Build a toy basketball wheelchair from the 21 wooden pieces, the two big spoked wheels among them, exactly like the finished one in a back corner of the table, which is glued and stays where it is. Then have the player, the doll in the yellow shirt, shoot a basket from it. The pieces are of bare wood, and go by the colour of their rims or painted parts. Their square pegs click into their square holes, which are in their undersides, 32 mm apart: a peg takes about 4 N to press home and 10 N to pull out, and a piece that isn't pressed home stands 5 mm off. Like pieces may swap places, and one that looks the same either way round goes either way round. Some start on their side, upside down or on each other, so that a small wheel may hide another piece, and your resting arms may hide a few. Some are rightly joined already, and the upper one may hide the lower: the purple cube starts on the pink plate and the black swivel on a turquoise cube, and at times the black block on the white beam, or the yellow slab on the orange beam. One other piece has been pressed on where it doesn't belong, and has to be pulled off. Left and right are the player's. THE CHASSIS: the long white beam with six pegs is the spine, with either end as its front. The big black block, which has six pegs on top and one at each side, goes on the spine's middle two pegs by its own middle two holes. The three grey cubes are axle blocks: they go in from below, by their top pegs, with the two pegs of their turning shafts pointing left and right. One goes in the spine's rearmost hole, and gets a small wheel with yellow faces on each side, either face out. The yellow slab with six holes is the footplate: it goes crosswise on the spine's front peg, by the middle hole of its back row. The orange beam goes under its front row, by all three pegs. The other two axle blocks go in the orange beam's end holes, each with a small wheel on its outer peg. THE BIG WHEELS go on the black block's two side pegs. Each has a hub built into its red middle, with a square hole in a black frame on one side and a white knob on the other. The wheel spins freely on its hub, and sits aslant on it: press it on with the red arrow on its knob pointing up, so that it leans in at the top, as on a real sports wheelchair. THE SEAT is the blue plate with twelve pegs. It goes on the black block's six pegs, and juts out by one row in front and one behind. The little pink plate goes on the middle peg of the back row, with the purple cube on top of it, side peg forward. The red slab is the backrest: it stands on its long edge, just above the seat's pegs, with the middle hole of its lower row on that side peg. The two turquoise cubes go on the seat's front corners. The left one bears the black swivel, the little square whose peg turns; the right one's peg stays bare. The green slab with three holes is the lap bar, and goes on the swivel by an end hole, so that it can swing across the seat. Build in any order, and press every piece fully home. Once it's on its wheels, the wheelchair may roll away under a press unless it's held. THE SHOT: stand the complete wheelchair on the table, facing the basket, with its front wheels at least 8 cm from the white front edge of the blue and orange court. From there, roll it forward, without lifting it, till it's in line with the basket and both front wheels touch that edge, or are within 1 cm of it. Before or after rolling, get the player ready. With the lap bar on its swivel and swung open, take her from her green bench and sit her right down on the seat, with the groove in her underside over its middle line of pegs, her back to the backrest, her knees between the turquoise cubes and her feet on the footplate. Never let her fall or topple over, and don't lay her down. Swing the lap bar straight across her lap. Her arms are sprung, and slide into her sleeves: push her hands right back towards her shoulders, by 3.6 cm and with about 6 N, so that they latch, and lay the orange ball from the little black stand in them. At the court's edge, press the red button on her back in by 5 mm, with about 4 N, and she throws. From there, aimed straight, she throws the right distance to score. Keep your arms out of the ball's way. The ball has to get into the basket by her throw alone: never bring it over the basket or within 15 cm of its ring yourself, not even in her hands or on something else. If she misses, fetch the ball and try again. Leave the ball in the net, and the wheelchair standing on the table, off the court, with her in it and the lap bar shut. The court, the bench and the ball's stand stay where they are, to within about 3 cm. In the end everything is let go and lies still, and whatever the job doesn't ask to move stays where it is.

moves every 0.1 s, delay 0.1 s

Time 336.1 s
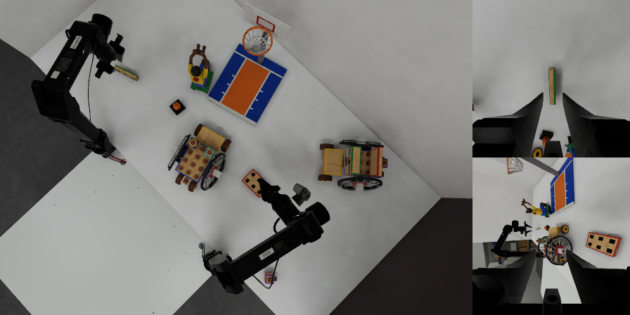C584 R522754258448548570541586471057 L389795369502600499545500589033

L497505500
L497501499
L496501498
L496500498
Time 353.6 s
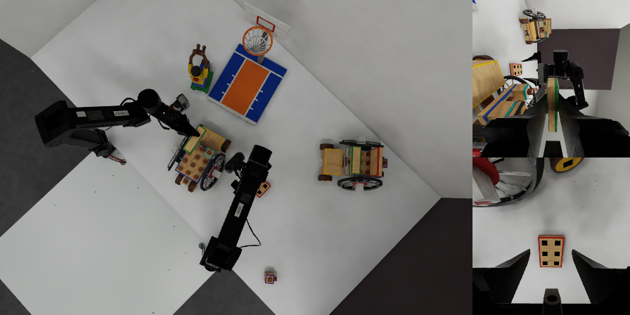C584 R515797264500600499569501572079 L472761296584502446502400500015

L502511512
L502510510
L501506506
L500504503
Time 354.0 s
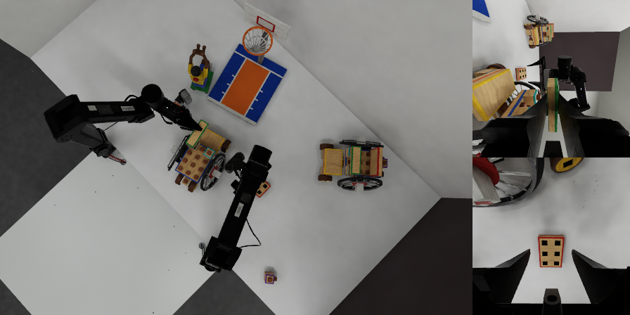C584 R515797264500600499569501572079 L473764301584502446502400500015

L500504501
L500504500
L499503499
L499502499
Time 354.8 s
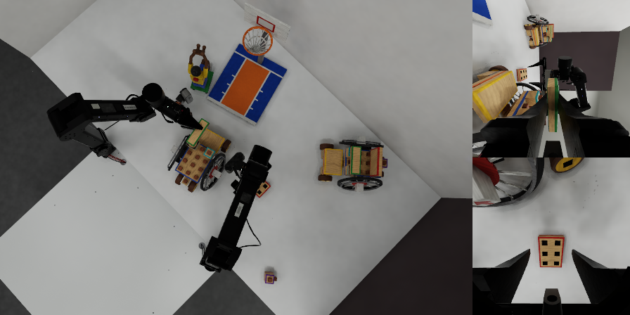C584 R515797264500600499569501572079 L473765302584501445501400500015

L499503499
hold
L500502500
L500502500
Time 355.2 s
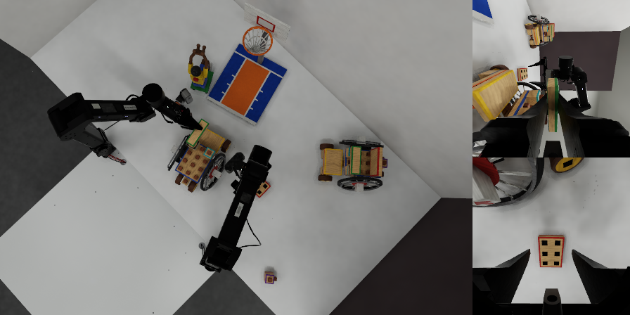C584 R515797264500600499569501572079 L473766301584501445502400500015

L500502500
L500502500
L500503500
L500503500
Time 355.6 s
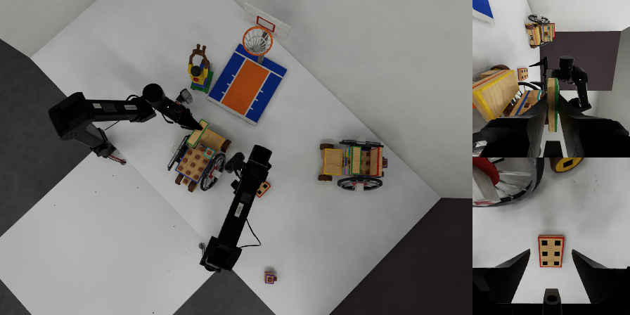C584 R515797264500600499569501572079 L473767301584501445502400500015

L500504500
L500505500
L500505500
L500505500
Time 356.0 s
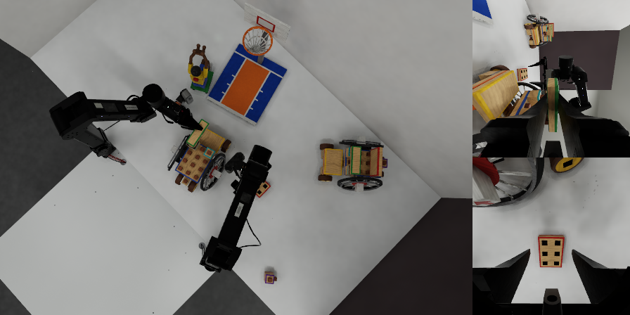C584 R515797264500600499569501572079 L473766301584500445500400499015

L500505500
L500505500
L500505500
L500505500
L500504500
L500504500
L499500499
L499496499
L500496499
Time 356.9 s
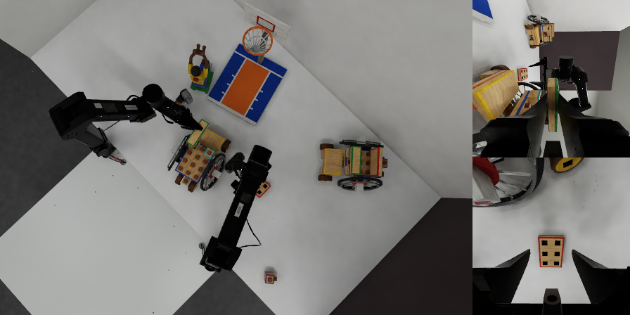C584 R515797264500600499569501572079 L472767301584501445502400500015

L500497499
L501498500
L501499500
L500499498
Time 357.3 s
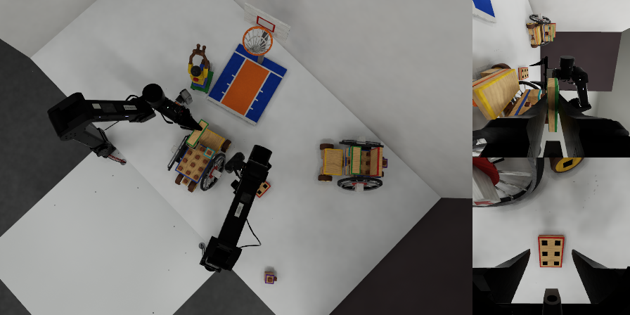C584 R515797264500600499569501572079 L472767301584502445502400500015

L500500497
L499500499
L498500501
L500500502
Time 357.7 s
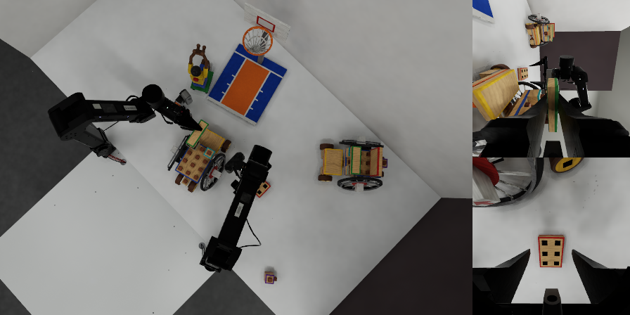C584 R515797264500600499569501572079 L472767301584501446501400500015

L501500502
L502500501
L503500501
L503500499
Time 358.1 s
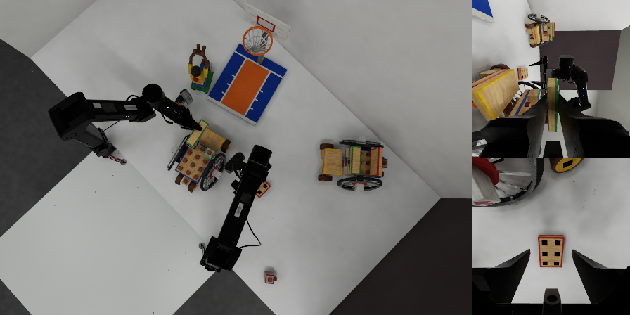C584 R515797264500600499569501572079 L472767301583501445501400500015

L502500498
L500502499
L499504501
L499504501
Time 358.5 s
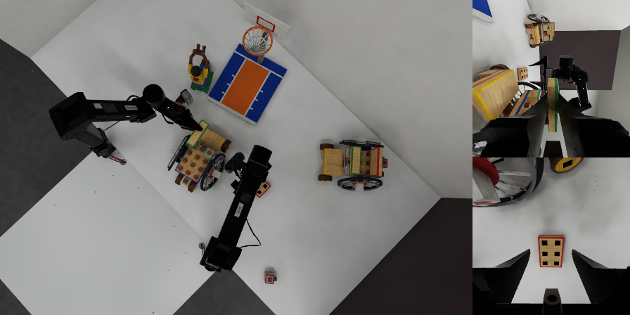C584 R515797264500600499569501572079 L473766301583501445500400499015

L499504501
L500504501
L500504501
L500504501
L500504501
L500504501
L500504501
L500500502
L500495502499499502490
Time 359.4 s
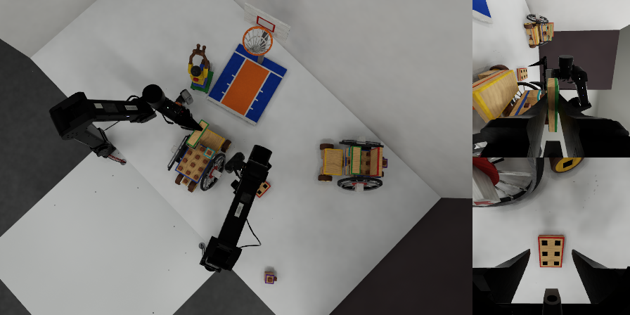C584 R515797264500600499569501572079 L473767301584501445501400500015

L500496502
L501495501
L501495501
L501495502
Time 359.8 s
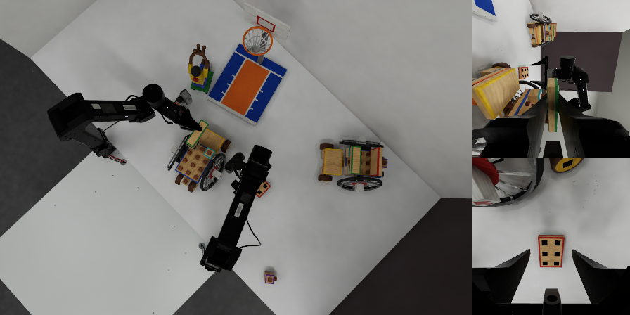C584 R515797264500600499569501572079 L472767301584502445504400501015

L501495501
L501494501
L501495501
L501497501
hold
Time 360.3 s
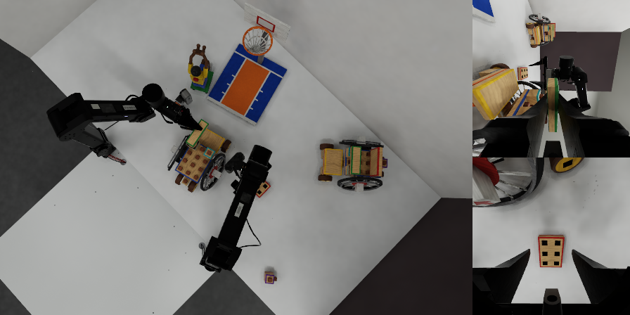C584 R515797264500600499569501572079 L472766301584502445503400501015

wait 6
L500501501
L500502502
L500502501
L500502499
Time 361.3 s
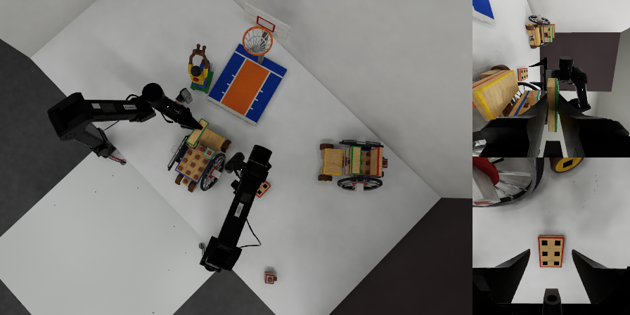C584 R515797264500600499569501572079 L473766302584502446502400500015

L500502499
L499502499
L499503499
L499504499
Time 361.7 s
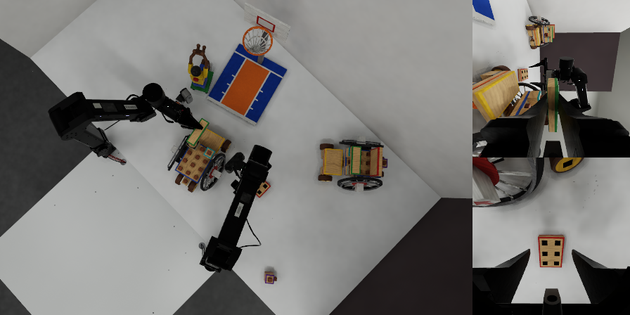C584 R515797264500600499569501572079 L473766302584501446502400500015

L499505499
L499505499
L499505499
L498505498
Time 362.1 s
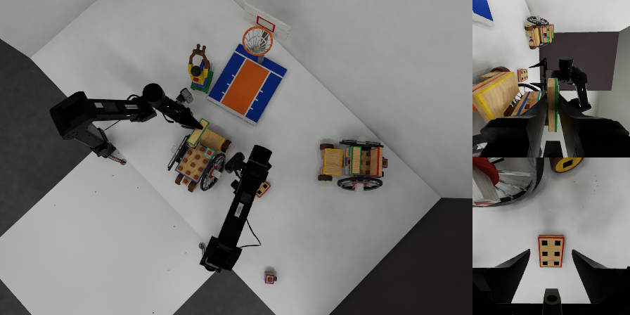C584 R515797264500600499569501572079 L473766302584500446500400499015

L498505498
L499506498
L499505499
L499505499
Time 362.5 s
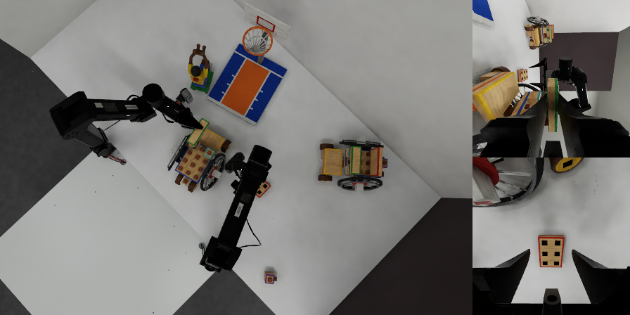C584 R515797264500600499569501572079 L473767302584500446500400500015

L499505499
L499504499
L499500498
L499496498
L499496498
L500497499
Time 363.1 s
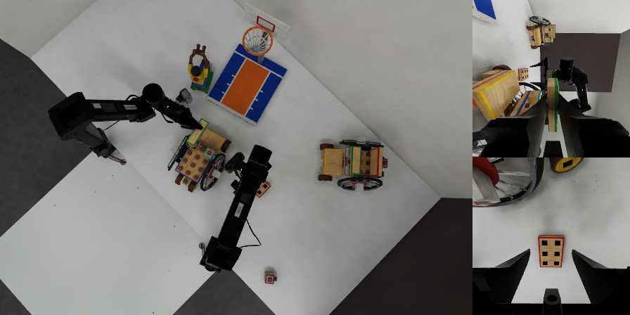C584 R515797264500600499569501572079 L472767302584502446503400501015

L500498499
L500499499
L500499498
L499500497
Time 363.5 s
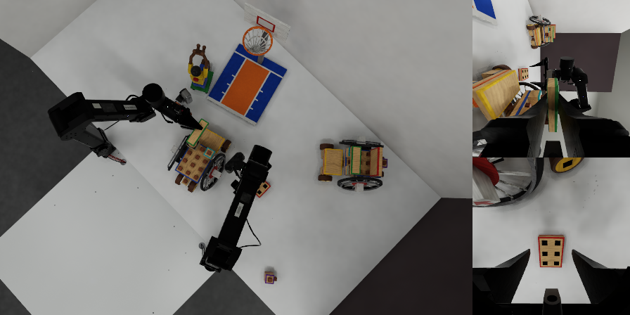C584 R515797264500600499569501572079 L473767302584502446503400501015

L498500499
L498500501
L500500502
L501500502
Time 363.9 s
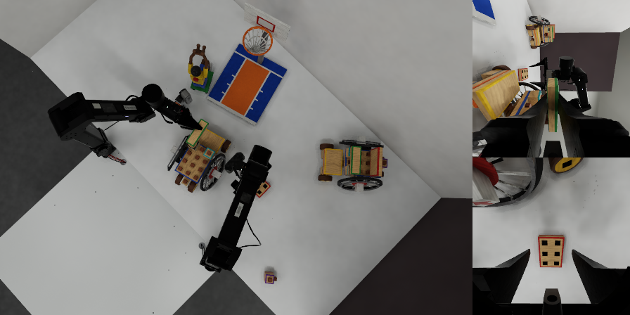C584 R515797264500600499569501572079 L472767302584501446502400500015

L502500500
L503500500
L502500499
L501500497
